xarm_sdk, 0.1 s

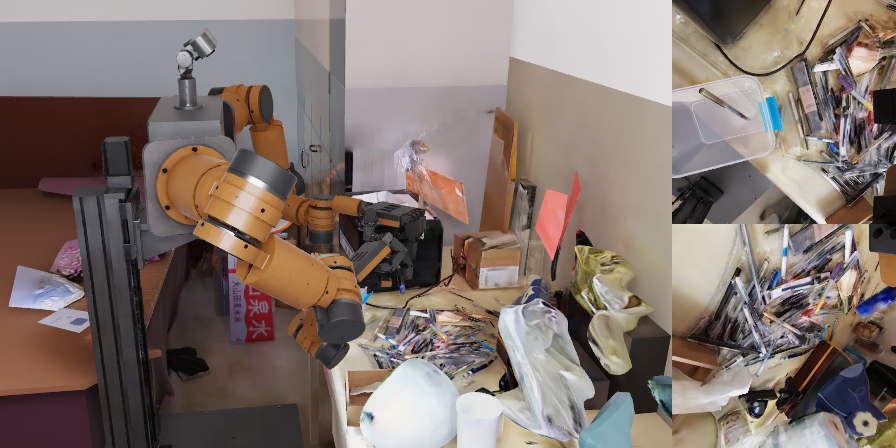R 438 -58 216, 66 8 -75, -75 20 -63, 31, tips -98 -79 144, -92 -109 149, -67 -124 144, -37 -90 42, -19 -109 34. L 462 44 223, -11 -34 -93, 99 -4 -11, 4, tips -101 84 139, -90 104 137, -48 92 126, -37 90 42, -18 109 36. Camera 32 -1706 984, 13 93 -34, 99 -14 0
right.set_servo_cartesian([437.8, -58.0, 216.1, -139.7, 11.2, -95.9])
right.set_gripper_position(173)
right.move_thumb(-97.6, -78.8, 144.1)
right.move_index(-91.8, -109.4, 148.5)
right.move_middle(-66.9, -124.3, 144.3)
right.move_ring(-37.3, -90.2, 42.4)
right.move_little(-19.2, -109.0, 33.6)
left.set_servo_cartesian([462.1, 44.2, 222.7, -173.5, 19.8, 89.9])
left.set_gripper_position(22)
left.move_thumb(-101.1, 83.7, 139.0)
left.move_index(-90.3, 103.8, 136.6)
left.move_middle(-47.5, 92.4, 125.8)
left.move_ring(-36.9, 90.4, 42.4)
left.move_little(-17.9, 108.9, 35.8)

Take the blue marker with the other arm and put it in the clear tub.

right.set_servo_cartesian([452.4, -73.5, 200.3, -142.6, 9.9, -98.9])
right.set_gripper_position(170)
right.move_thumb(-98.0, -78.8, 144.0)
right.move_index(-92.2, -110.0, 148.8)
right.move_middle(-67.1, -124.5, 144.3)
right.move_ring(-37.2, -90.3, 43.0)
right.move_little(-19.2, -109.2, 33.8)
left.set_servo_cartesian([462.0, 44.0, 222.7, -173.5, 19.8, 89.9])
left.set_gripper_position(18)
left.move_thumb(-101.2, 83.5, 139.3)
left.move_index(-90.3, 103.8, 136.7)
left.move_ring(-37.2, 90.7, 42.3)
left.move_little(-18.2, 109.2, 35.6)
